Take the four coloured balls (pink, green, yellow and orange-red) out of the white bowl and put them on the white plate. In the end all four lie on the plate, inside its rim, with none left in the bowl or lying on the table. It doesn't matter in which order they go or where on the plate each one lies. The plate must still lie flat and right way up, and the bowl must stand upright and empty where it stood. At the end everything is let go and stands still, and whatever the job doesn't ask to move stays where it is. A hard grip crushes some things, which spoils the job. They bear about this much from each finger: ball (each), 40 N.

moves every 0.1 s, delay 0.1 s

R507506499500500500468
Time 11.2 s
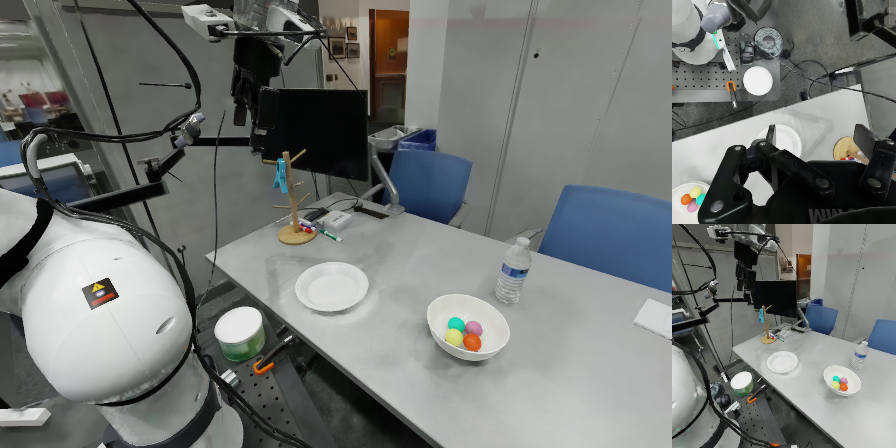C529 R453530387463593508450473582088e410472284

R514512498500501499468
R525520496500501498473
R534527495500501497483
R539531494500501497494
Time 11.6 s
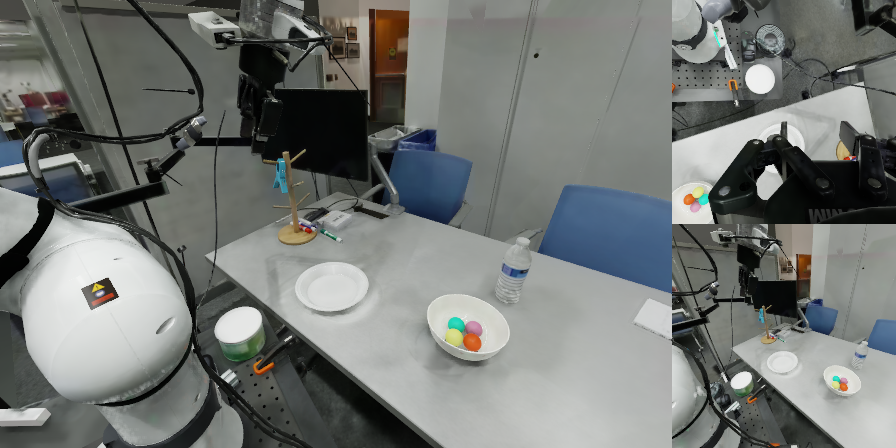C529 R458534386464593508451474583056e412471285

R541532493499501497500
R542532493499502496500
R541531493499502496500
R541531494500502495500
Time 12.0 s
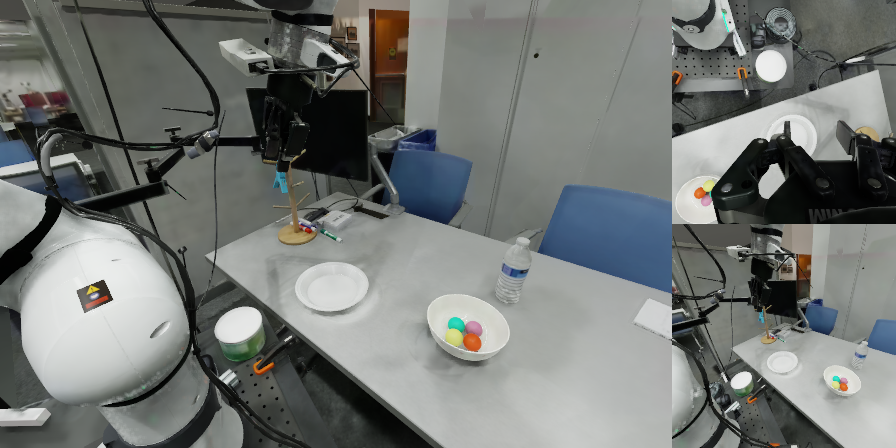C529 R469544384467594507452477585056e414469289

R541531493500502495500
R541531493499502495500
R540531492499502495500
R541531493499502494500
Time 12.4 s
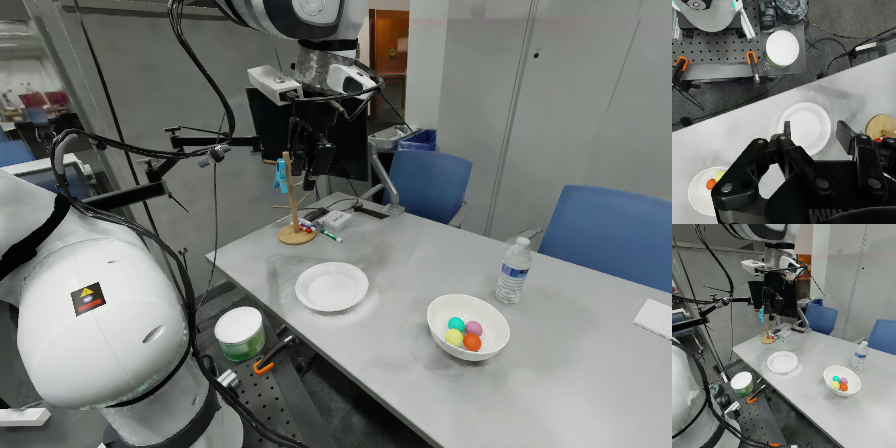C529 R480553382471596507454480587056e417468293

R541532493499502494500
R541531493499502494500
R541531492499502494500
R541531492499502494500
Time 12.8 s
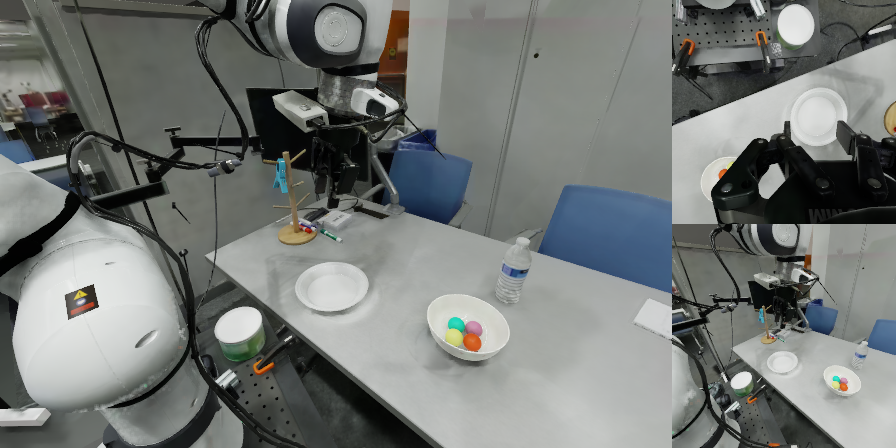C529 R491563381477597506456484588056e422466297

R541531492498502494500
R541532492498502494500
R542532492498502494500
R541532492499502495500
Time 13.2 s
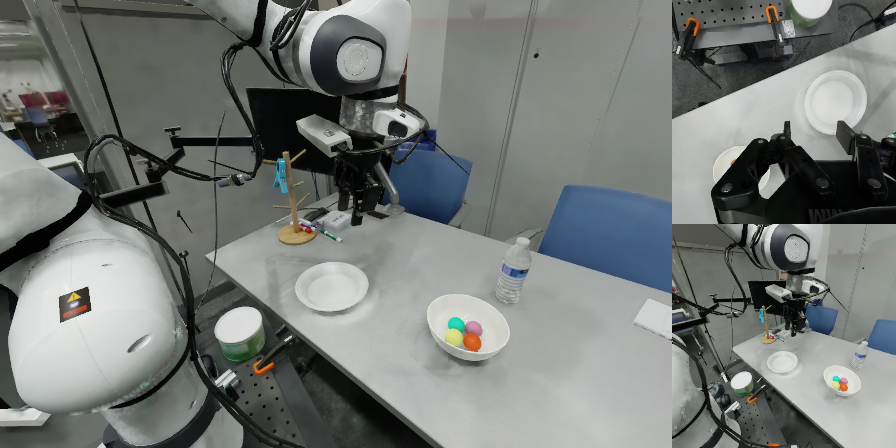C529 R502572379483598505458488590056e428465302

R541531492499502495500
R541531492499502495500
R542531492498502494500
R542531493498501494500
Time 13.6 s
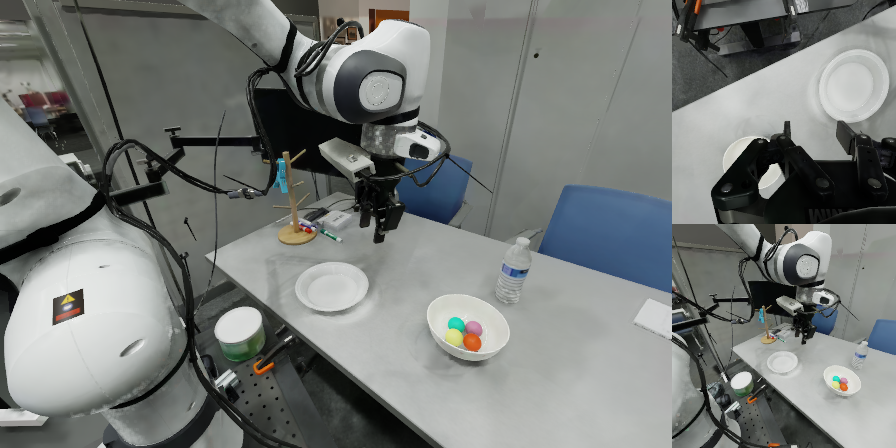C529 R513582377487599504461492592056e435465308

R543531493498502495500
R543530494498502495500
R545530495498502495500
R546529495498502495500
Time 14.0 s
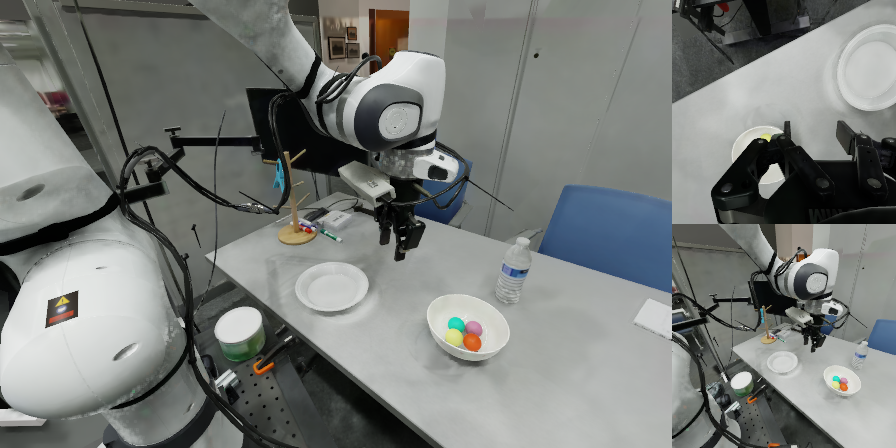C529 R524591374492600502462495593056e444466313

R546530496499503496500
R545530496499503496500
R545532496499503496500
R545532496498502496500
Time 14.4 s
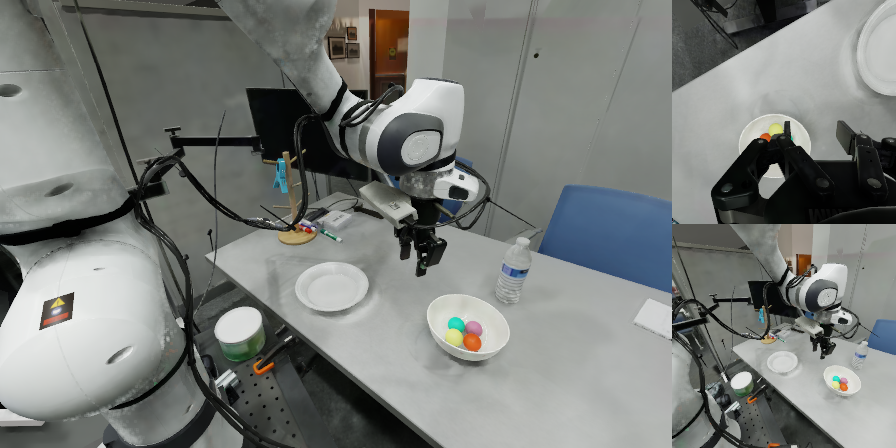C529 R535601372496600501465497594056e454468318

R544533496498502496500
R544534496499502497500
R543536496
R541536496
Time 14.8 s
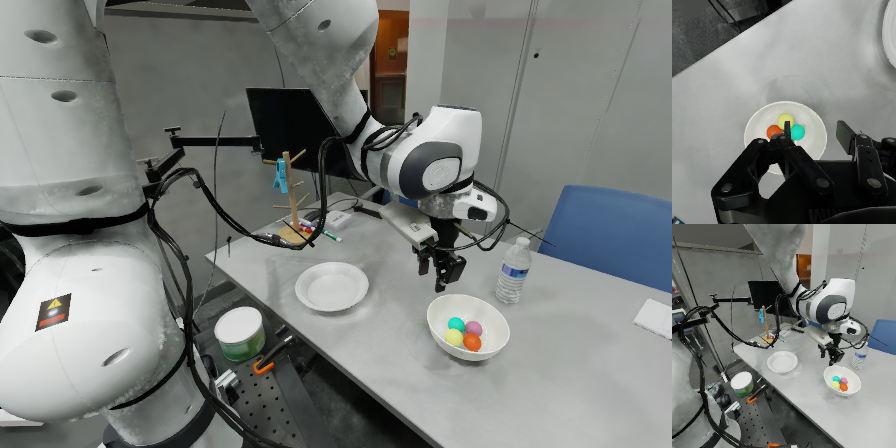C529 R545611371499600500467499594056e464473323

R532526498
R529525498
R526522499
R524521499
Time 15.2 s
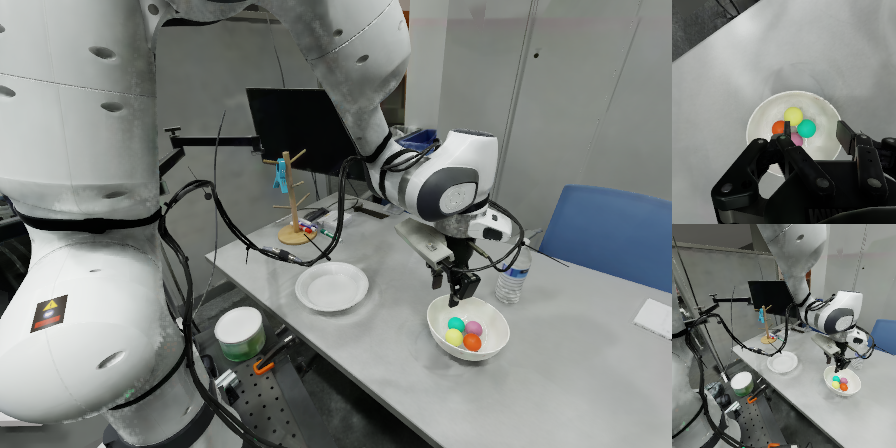C529 R551619370499600500468500595056e473478327

R520517499
R518515499
R515513499
R514511499
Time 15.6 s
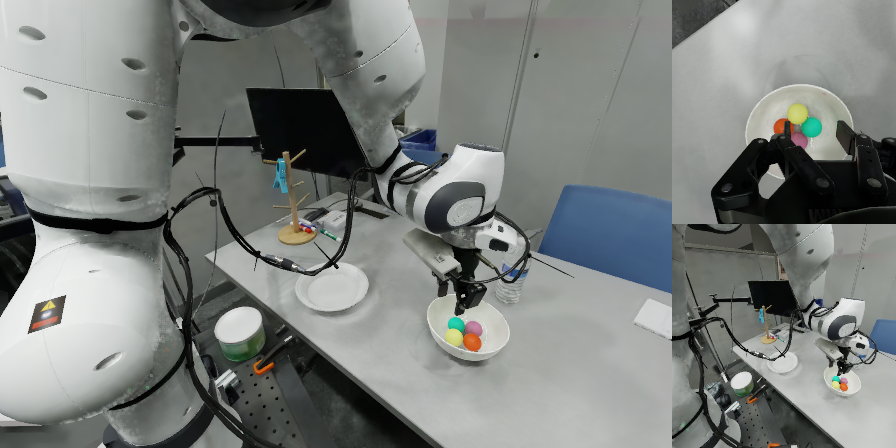C529 R554625369499600500468500595056e477481329

R513510499
R512507500
R511507500
R510507500
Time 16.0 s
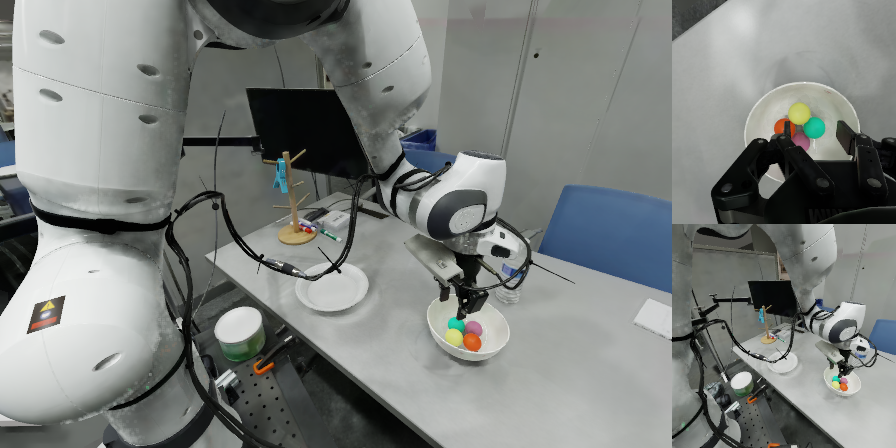C529 R555627369499600500468500595056e479483330

R510506499
R509505499
R509504499
R509502499
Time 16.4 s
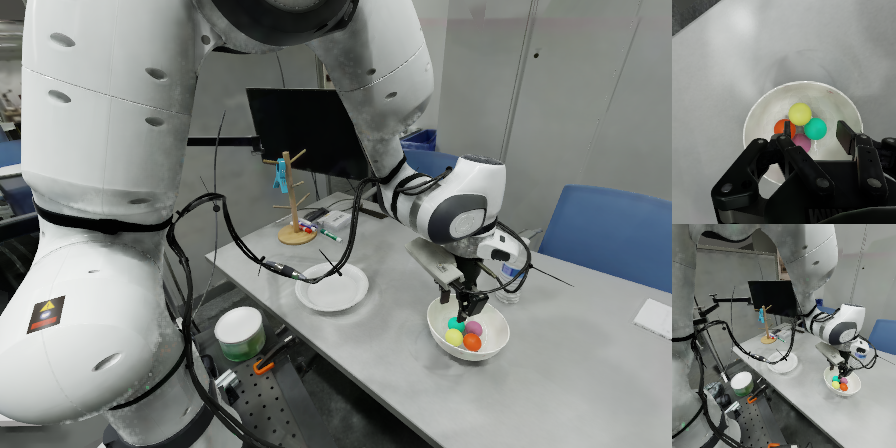C529 R556629369499600499468500595056e480484331

R508500500
R508499500
R508499500
R507500499
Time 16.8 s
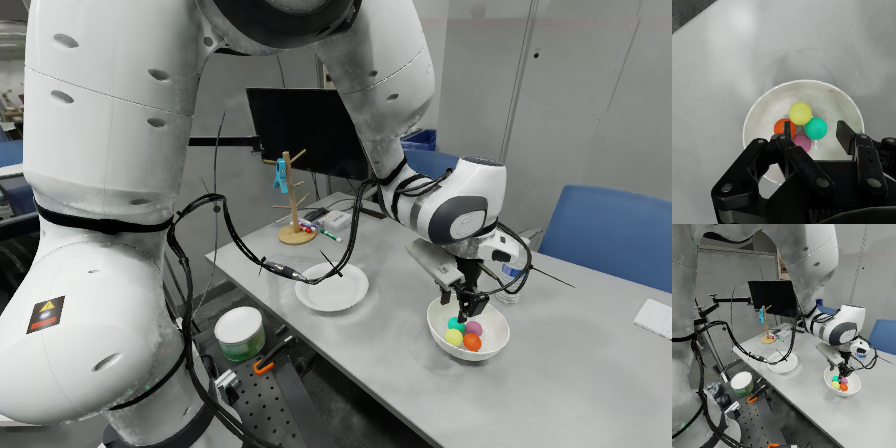C529 R557629369499600500467500594056e481484331

R504500499
R502501500
hold
hold
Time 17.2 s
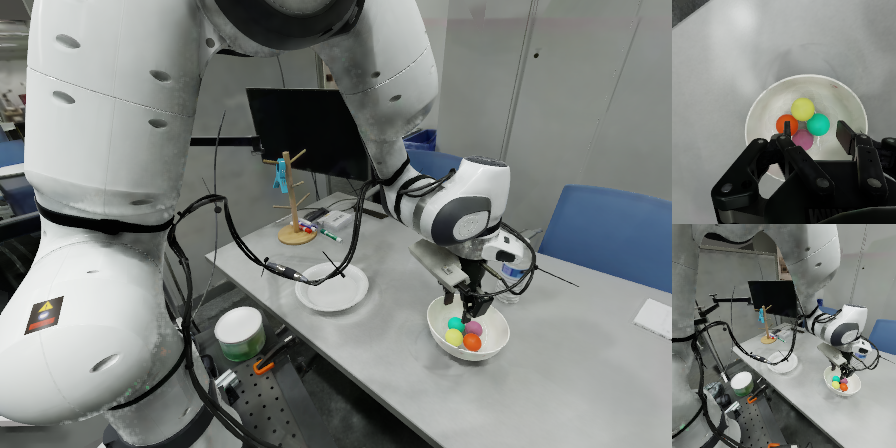C529 R558630369500600500467500594056e482484331

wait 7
R499514499500498500500
R499528497
R499538496500497500500
R499541496
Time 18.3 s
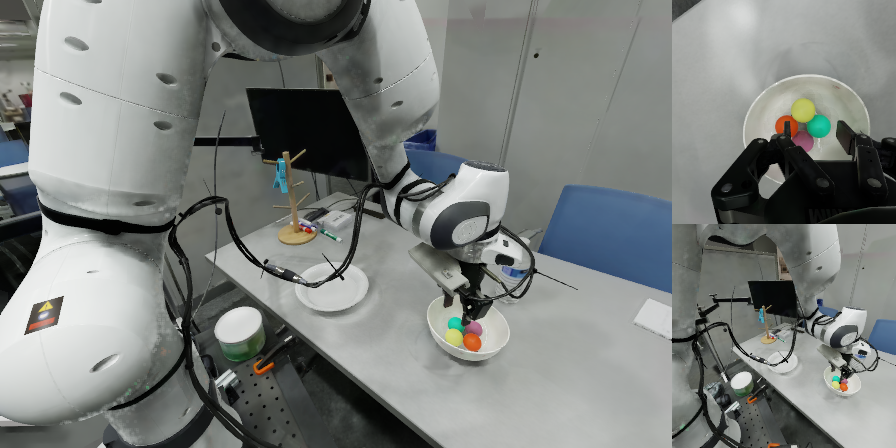C529 R558634369500600500465500594056e484487332

R500537497
R502530498
R504522499500499500500
R504516500
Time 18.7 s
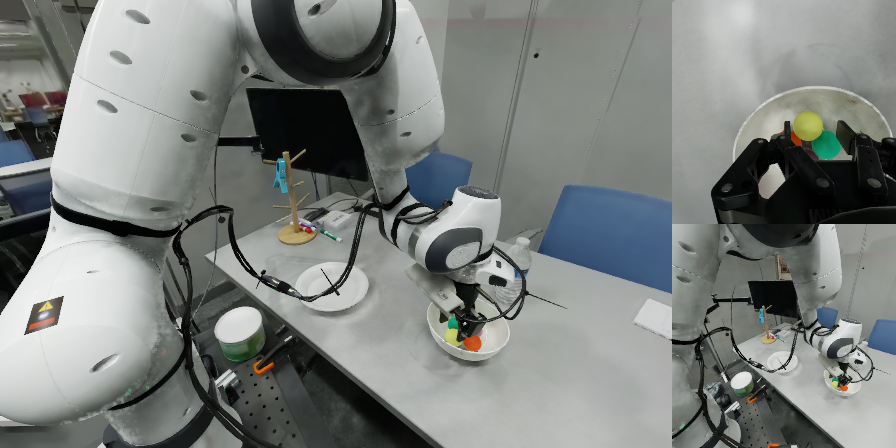C529 R557645368500600500464500593056e488492334

R504513500
R503511500
R503510499
R502510499
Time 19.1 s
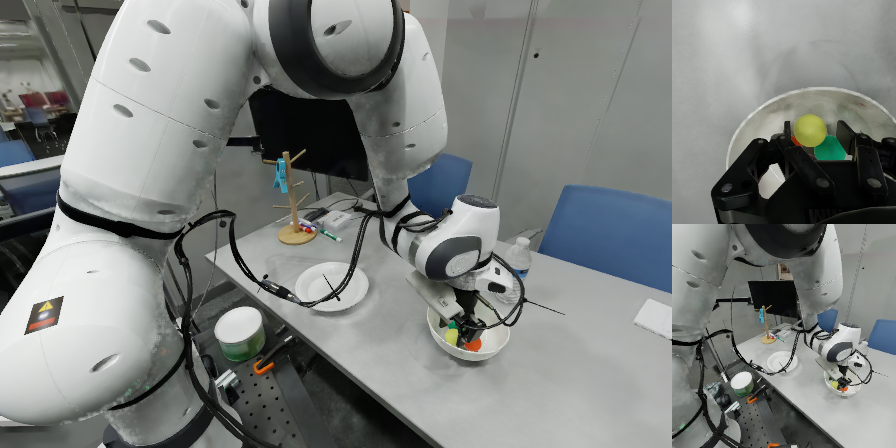C529 R557648368500600500463500593056e490495335

R502510499
R502508499
R502507499
R502504499
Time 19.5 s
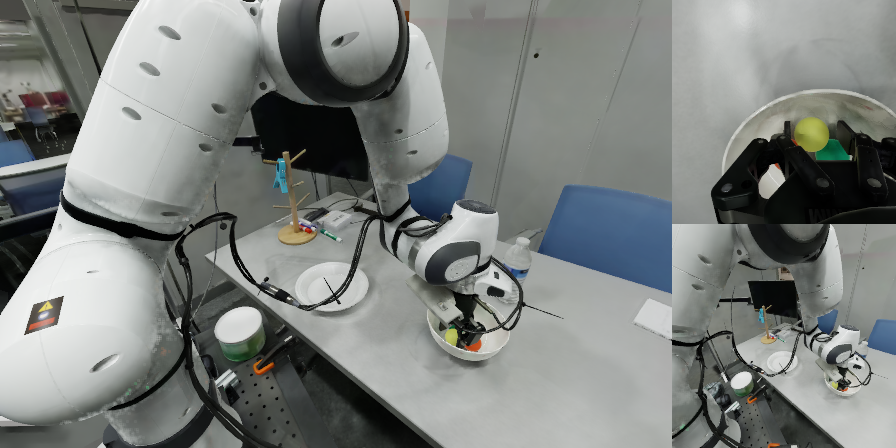C529 R557651368500600500463500593056e491496336

R502502499
R502501499
hold
hold
hold
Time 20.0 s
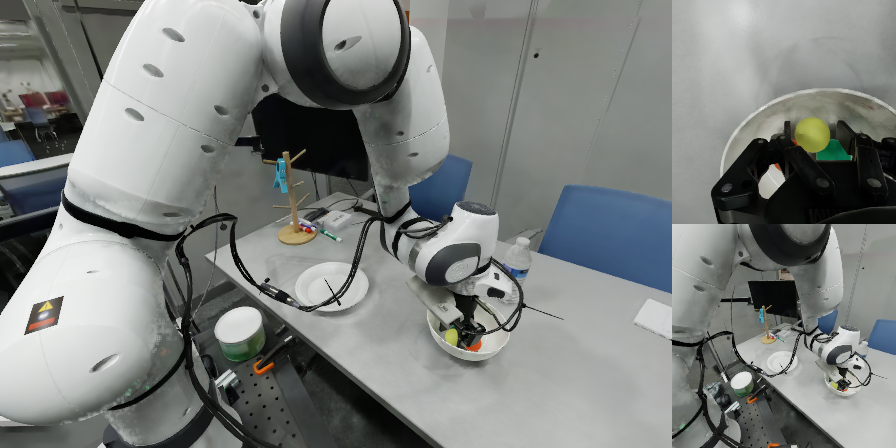C529 R558651368500600500463500593056e492497336

hold
hold
R499500501500500500463
R499499501500500500463
